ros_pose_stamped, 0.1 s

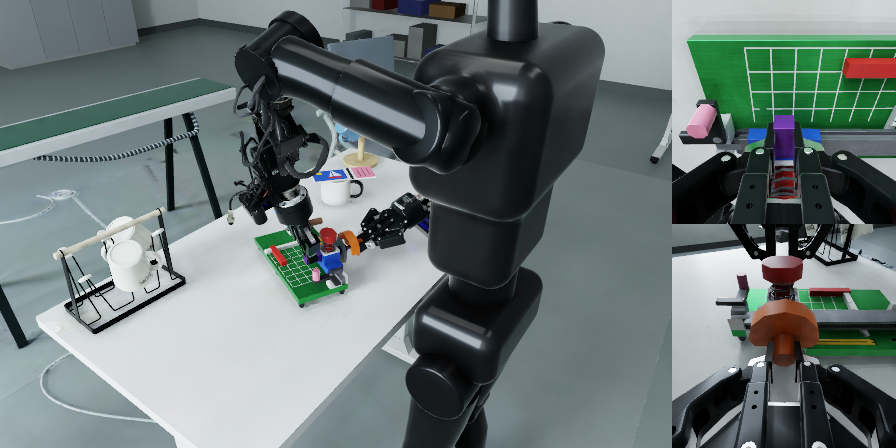R 269 -12 66, 42 82 -38, 89 -45 1, 21. L 322 97 77, -10 -24 -97, 90 -44 1, 16. Camera -257 801 704, 50 -69 -52, -81 -59 0
right_pose: {position: {x: 0.2693, y: -0.0124, z: 0.0661}, orientation: {x: -0.707, y: -0.439, z: -0.476, w: 0.285}}
right_gripper: {position: 0.0207}
left_pose: {position: {x: 0.3220, y: 0.0971, z: 0.0766}, orientation: {x: 0.842, y: 0.523, z: -0.108, w: 0.076}}
left_gripper: {position: 0.0161}

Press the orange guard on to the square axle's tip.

right_pose: {position: {x: 0.2717, y: -0.0074, z: 0.0668}, orientation: {x: -0.706, y: -0.441, z: -0.476, w: 0.284}}
right_gripper: {position: 0.0147}
left_pose: {position: {x: 0.3221, y: 0.0971, z: 0.0766}, orientation: {x: 0.842, y: 0.522, z: -0.108, w: 0.076}}
left_gripper: {position: 0.0000}
